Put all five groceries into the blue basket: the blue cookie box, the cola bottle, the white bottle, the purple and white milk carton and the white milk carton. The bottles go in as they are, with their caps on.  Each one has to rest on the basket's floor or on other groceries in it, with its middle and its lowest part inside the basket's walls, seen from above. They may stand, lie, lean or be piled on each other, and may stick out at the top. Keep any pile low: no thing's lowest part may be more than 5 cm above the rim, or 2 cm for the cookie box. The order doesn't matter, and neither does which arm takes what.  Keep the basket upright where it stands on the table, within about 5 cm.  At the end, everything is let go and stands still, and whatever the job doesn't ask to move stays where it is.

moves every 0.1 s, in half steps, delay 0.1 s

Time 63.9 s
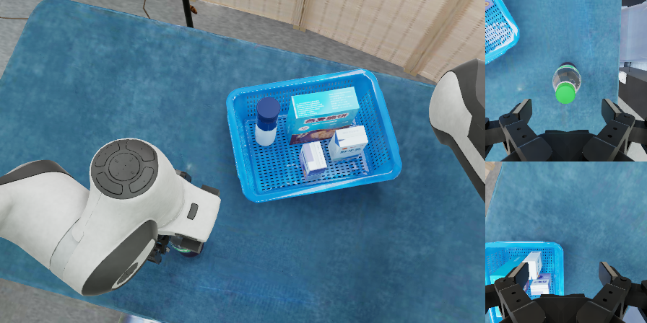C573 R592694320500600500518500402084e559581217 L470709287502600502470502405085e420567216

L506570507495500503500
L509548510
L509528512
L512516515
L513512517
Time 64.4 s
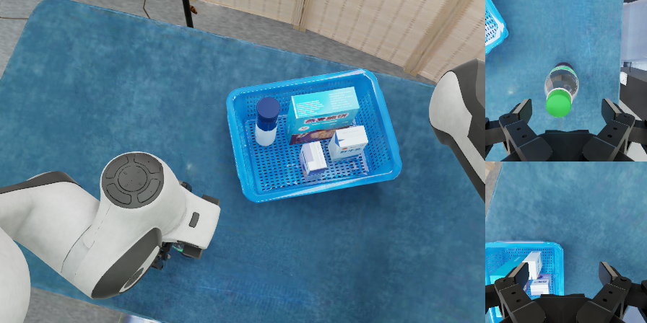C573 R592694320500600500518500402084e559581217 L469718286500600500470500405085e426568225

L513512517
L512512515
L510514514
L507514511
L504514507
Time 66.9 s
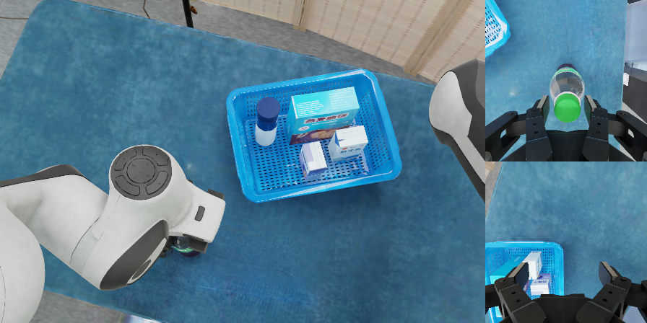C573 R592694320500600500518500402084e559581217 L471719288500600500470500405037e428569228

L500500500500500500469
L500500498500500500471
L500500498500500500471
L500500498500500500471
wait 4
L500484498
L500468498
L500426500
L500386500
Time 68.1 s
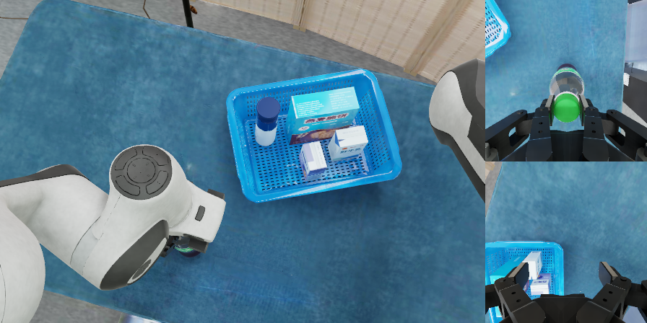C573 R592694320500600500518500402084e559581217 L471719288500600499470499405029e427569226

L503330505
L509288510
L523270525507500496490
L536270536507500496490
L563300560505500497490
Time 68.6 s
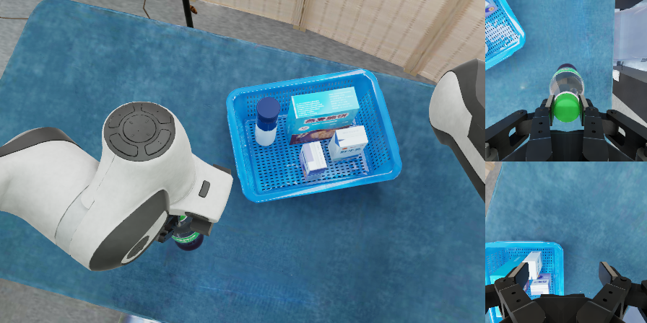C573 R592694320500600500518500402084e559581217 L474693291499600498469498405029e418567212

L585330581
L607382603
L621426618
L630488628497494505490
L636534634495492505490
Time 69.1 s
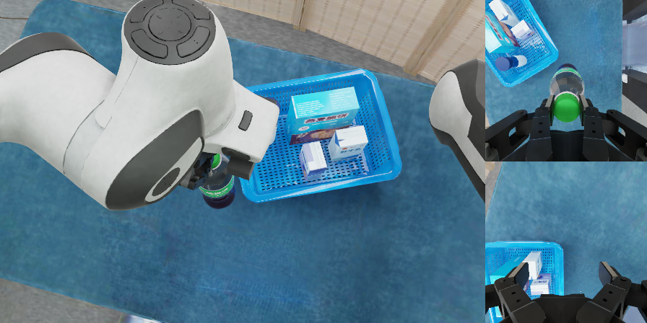C573 R592694320500600500518500402084e559581217 L490666305502600502467503406029e419568213

L628580630495492505490
L624608629497492505490
L601624612501492504490
L583628596503492505490
L555620570506494507490
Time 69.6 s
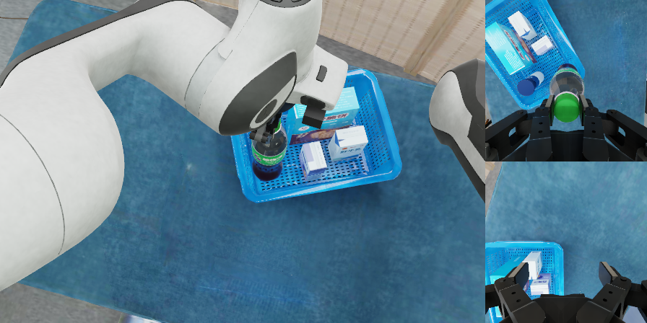C573 R592694320500600500518500402084e559581217 L512686324503600497467498406029e439575241

L536608551506494507490
L519588534508494506490
L511572526510496506490
L505550521510496506490
L505534519510496506490
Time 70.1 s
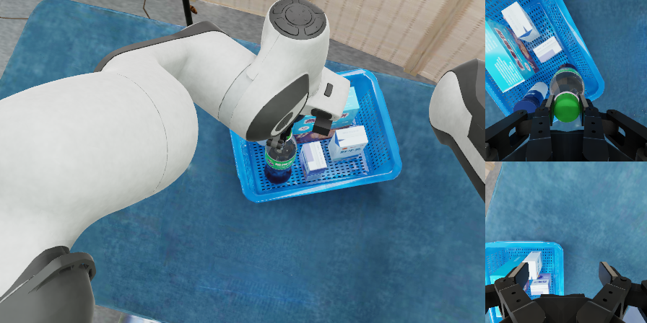C573 R592694320500600500518500402084e559581217 L518711330503600495468497405029e450586256

L503516518510496506490
L503504518510496508490
L503496518510496508490
L503500518510496508490
L501500518510496506490
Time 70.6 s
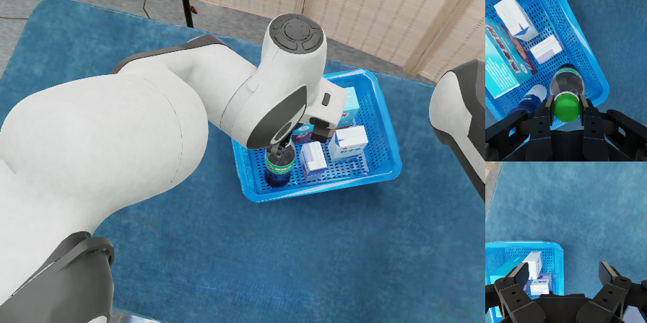C573 R592694320500600500518500402084e559581217 L518718330503600496468497405029e452589258

L501500518510496506490
L501500518510496506490
L501500518510496506490
L501500518510498506490
L501500518510498506490
L499500519510498506490
L497500521507496504490
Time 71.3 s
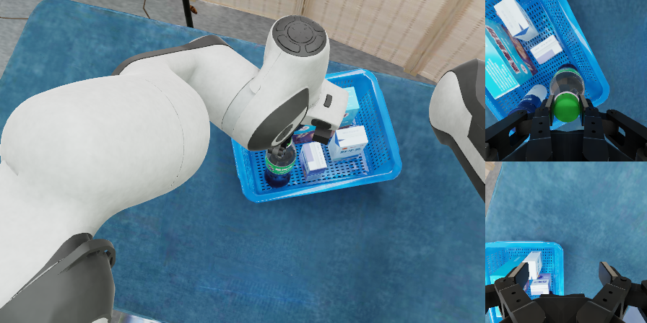C573 R592694320500600500518500402084e559581217 L519718330502600496468497405029e452589258

L497500521507496504490
L497500521507496504490
L497500521507496504490
L497500521507498504490
L497500521507498504490
L497500519507498504490
L496500517507498504490
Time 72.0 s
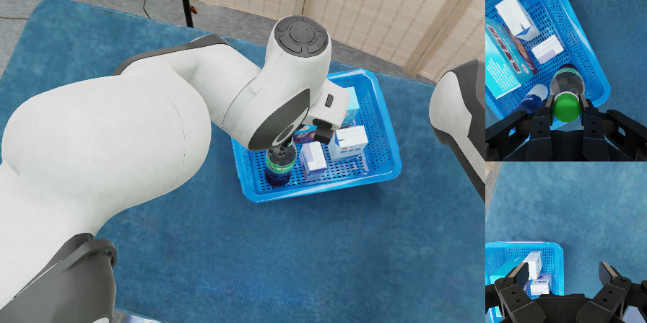C573 R592694320500600500518500402084e559581217 L519718330502600497469498405029e452590258

L496500517507498504490
L494500518507498504490
L494500518507498502490
L494500518505498503490
L494500516505498503536
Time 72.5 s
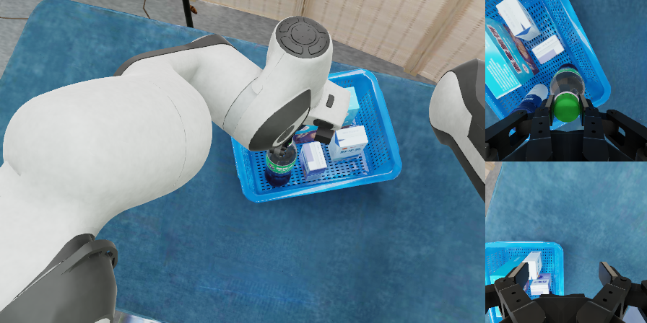C573 R592694320500600500518500402084e559581217 L519718330501600497469498405029e452590258

L494500516505498503536
L494500516505498503536
L493498514505500505529
L494496510503500505517
L497492505503500503506
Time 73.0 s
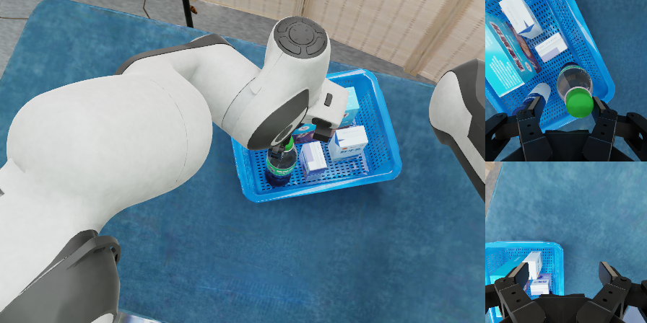C573 R592694320500600500518500402084e559581217 L519719332501600499469499405062e453590259

L498490500
L498492499
L497492497
L497492497
L497492497
L497492497
L497492497
L497480497
L497468497
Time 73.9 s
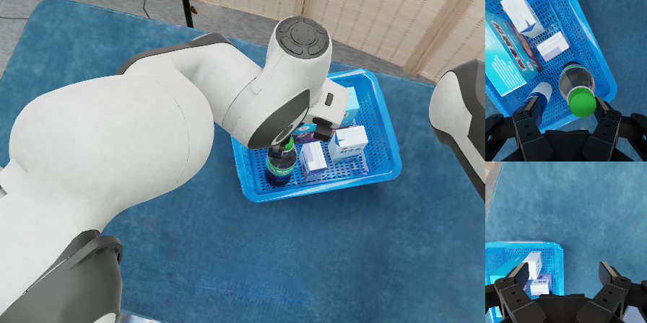C573 R592694320500600500518500402084e559581217 L519719333501600500469500405065e453590259

L495438497
L490410494
L481376484499498502519
L473350474499498502519
L456354447498498500519
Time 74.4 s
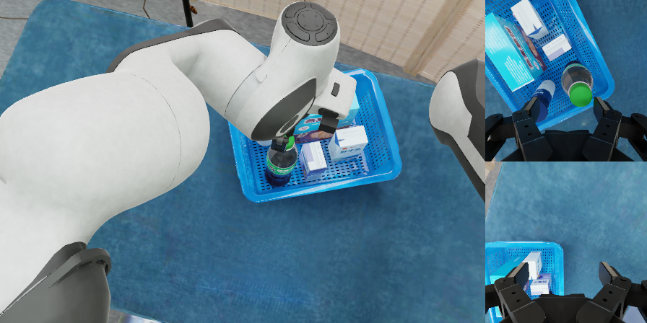C573 R592694320500600500518500402084e559581217 L519709333500600501469501405072e451587255

L438370427498500500507
L427414407
L418456397
L426486403
L437502417
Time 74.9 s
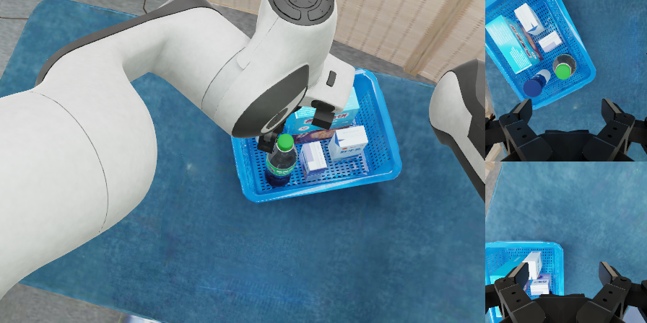C573 R592694320500600500518500402084e559581217 L512690326499600502469502405085e442577243

L458504441
L473502459
L482498471
L488496476497498495500
L489494480
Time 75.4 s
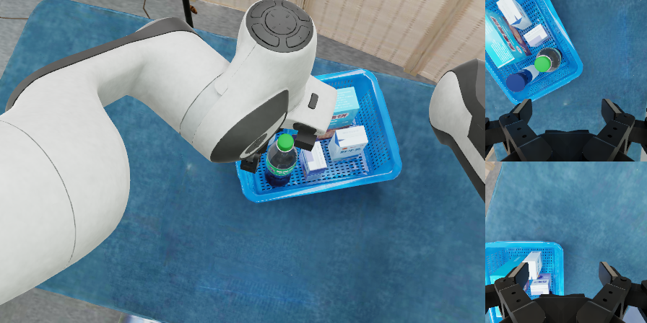C573 R592694320500600500518500402084e559581217 L507691319498600501470500405085e438574238

L490494486
L494494491
L496496493
L499496494
L499498494
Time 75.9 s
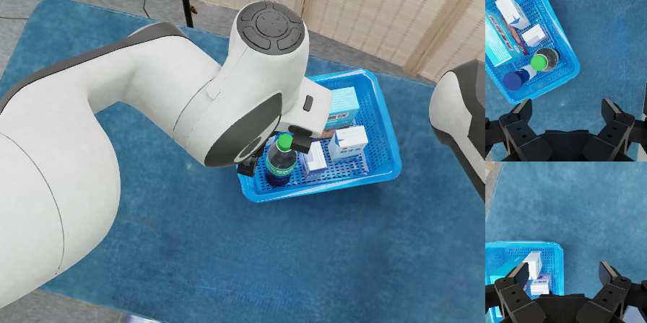C573 R592694320500600500518500402084e559581217 L506690318499600500471500404085e437573237

L500498494
L500498494
L500498494
L500498494
L500498494
L499498496
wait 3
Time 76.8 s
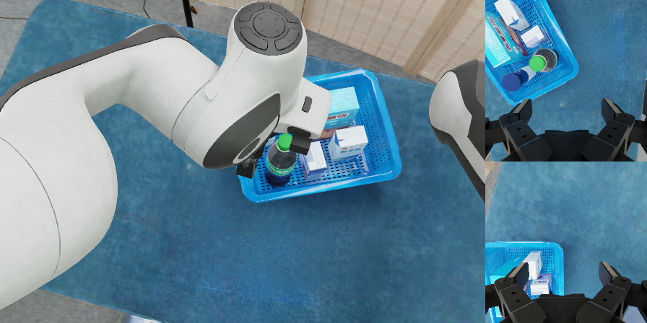C573 R592694320500600500518500402084e559581217 L505690317500600500471500404085e437573236

hold
hold
hold
hold
hold
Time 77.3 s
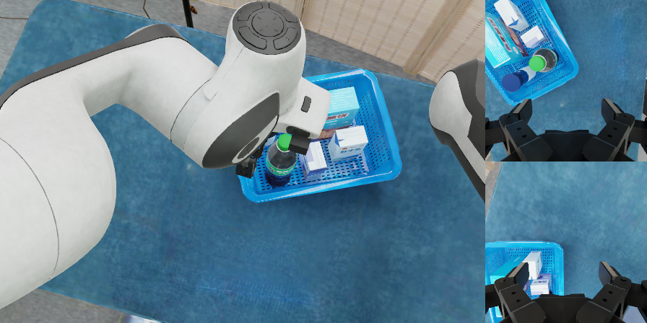C573 R592694320500600500518500402084e559581217 L505690317500600500470500405085e437573236

hold
hold
hold
hold
hold
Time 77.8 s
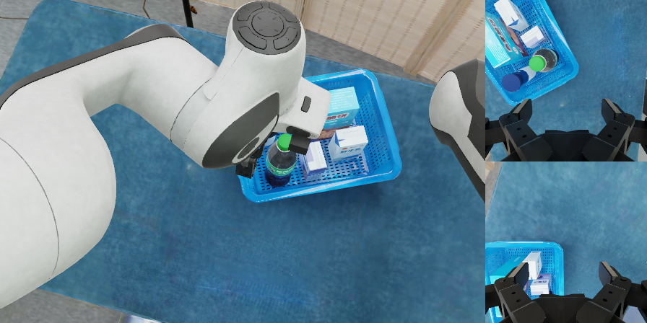C573 R592694320500600500518500402084e559581217 L505690317500600500470500405085e437573236

hold
hold
hold
hold
hold
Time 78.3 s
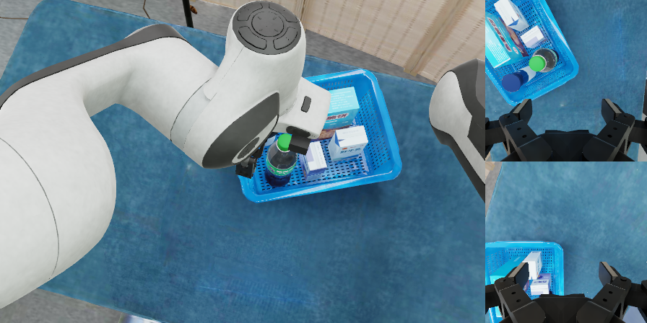C573 R592694320500600500518500402084e559581217 L505690317500600500470500405085e437573236

done
